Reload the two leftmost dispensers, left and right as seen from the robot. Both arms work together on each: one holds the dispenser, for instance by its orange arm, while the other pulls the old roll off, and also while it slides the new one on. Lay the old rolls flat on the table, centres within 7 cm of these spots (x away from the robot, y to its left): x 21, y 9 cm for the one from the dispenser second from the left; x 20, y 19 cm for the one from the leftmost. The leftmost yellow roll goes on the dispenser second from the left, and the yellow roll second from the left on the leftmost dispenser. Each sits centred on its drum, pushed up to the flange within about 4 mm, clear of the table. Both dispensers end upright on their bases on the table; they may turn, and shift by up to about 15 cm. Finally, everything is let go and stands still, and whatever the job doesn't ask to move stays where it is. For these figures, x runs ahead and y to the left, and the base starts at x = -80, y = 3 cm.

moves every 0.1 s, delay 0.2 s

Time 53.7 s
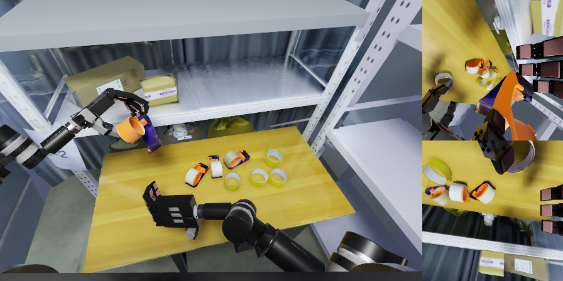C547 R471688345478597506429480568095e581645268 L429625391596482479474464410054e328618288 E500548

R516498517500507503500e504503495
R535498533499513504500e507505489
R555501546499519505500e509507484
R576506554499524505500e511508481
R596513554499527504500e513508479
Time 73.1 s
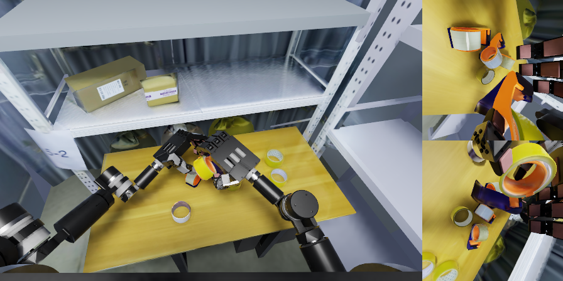C547 R504662367409542500502505600079e587650250 L491672383596483478473465410055e387641290 E500548

hold
hold
hold
R500501499500500500510
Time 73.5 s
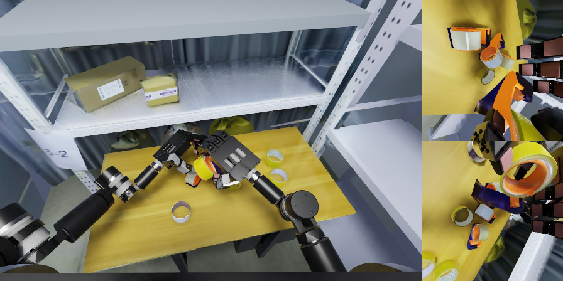C547 R504662367409542500502505600080e588650250 L491672383596483478473465410055e387641290 E500548

R501501499500500500510
R503500498500500500509
R505500497500500500506
R510495500
R515491503
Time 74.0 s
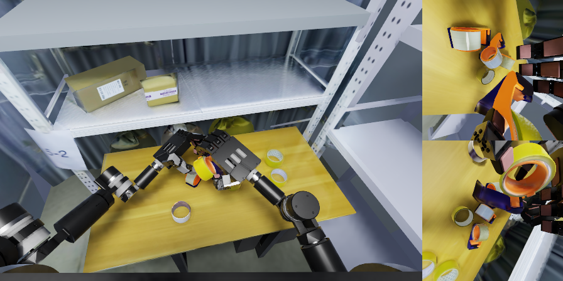C547 R505662366409542500502505600095e588650250 L491672383596483478473465410055e387641290 E500548

R524482507
R531475510
R536468513
R538463513
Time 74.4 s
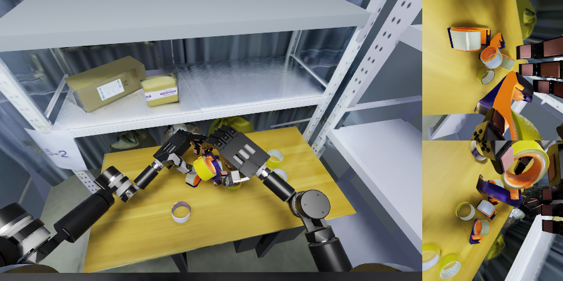C547 R513656368409542499501505600095e590651250 L491672383596483478473465410055e387641290 E500548

R535462512
R531464511
R517480507
R505495503
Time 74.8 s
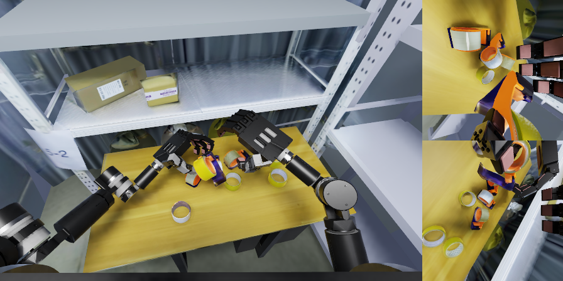C547 R528641372409542499501505600095e592650256 L491672383596483478473465410055e387641290 E500548

hold
hold
L491503501500501502500e492499501
L467513502502500506500e474500500
L437526503506500512500e454500496
